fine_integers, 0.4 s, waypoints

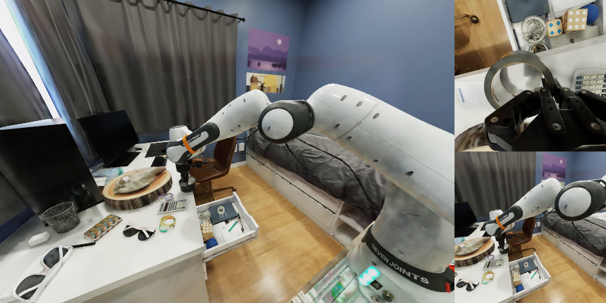R 650 430 53, 2 1 -100, -95 32 -1, 13. Camera 1 476 523, 83 -40 -39, -44 -90 -1
64972,42952,5334,-18213,25355,-21,1255

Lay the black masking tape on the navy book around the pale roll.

64237,42469,6788,-18348,25564,-13,37
